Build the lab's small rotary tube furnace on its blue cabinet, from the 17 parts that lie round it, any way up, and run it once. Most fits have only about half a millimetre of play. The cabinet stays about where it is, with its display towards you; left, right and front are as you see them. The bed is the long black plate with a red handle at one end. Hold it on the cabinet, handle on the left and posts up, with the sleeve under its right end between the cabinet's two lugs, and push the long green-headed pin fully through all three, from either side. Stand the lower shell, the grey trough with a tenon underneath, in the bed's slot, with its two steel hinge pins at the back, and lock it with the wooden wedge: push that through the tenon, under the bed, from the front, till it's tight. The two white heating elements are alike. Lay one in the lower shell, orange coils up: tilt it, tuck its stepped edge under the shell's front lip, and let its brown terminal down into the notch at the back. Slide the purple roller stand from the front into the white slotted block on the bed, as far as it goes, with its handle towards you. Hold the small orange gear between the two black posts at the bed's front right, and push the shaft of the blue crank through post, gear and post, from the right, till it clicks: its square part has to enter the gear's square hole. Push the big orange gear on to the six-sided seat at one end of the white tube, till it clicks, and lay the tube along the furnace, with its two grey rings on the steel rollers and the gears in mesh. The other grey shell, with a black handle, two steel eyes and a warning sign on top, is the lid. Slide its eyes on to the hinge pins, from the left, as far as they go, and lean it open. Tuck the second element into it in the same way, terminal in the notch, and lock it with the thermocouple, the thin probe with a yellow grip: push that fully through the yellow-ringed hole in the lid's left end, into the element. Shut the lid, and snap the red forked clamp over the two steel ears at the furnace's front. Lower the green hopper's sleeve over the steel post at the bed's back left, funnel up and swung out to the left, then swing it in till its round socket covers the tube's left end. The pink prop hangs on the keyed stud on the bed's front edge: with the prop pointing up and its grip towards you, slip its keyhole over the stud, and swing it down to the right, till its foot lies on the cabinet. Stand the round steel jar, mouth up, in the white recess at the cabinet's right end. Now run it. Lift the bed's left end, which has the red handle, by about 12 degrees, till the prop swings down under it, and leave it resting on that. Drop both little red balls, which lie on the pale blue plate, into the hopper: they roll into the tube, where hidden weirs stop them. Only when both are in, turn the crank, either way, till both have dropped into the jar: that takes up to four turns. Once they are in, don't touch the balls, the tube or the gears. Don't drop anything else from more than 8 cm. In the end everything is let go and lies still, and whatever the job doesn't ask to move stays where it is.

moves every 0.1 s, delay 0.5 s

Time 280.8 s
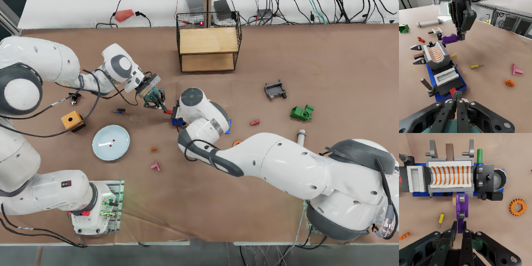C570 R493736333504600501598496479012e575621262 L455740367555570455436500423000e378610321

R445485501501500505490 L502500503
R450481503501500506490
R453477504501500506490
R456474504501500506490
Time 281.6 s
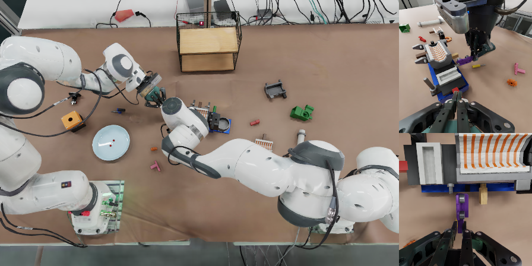C570 R477751333505600500597495478012e565639267 L456740368555571455436500423000e379610322

R465466509503499507490 L499498498
R465466510503499507490 L499498498
R465467510503499507490 L499498498
R466467510504499507490 L499498499
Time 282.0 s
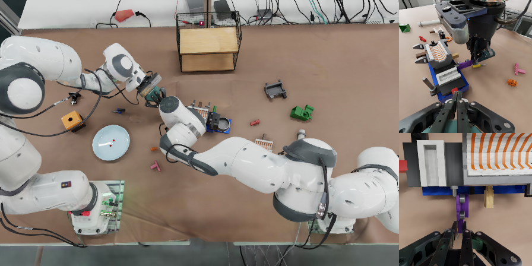C570 R476753335506600499597494477012e563642270 L456740369555571455437500423000e379611322

R466467510504499507490
R466467510504498507490
R466467509504498507490
R466467509504498507490
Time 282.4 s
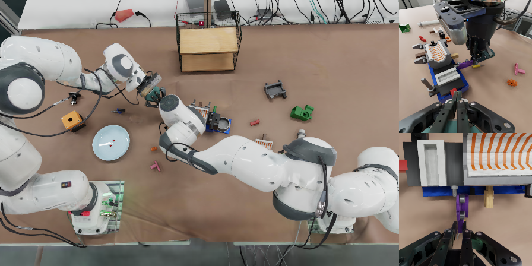C570 R476753335506600498597494477012e563642270 L456740368555570455437500423000e379611322

R466467509504498507490
R466467509504498507490
R466467509504498507490
R466467509504498507490
R466467509504498507490
R466467509505498506490
R467467509505498506490
R467467509505498506490
R467467509505498507490
R467467509505498507490
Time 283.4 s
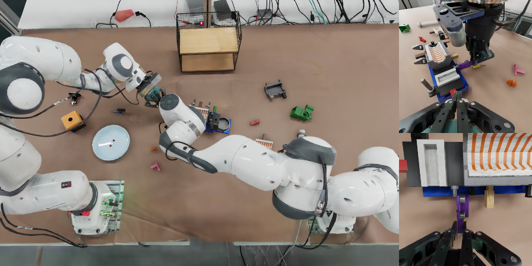C570 R475753335506600497597494476012e563643271 L456740368555570455436500423000e379610322

R467467509505498507490
R467467509505498507490
R467467509505498507490
R467467509505498507490
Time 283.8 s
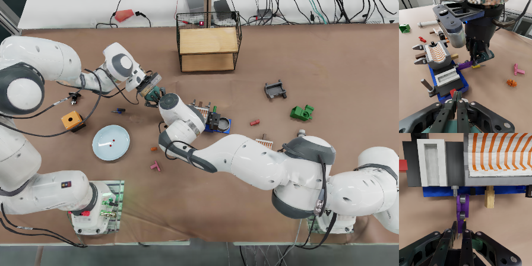C570 R475753335506600497597493476012e563643271 L456740368555570455436500423000e379610322

R467467509505498507490
R500500500500500500490 L500500500
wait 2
R492491499
R490485498
R489482498
R489481498
R489481498
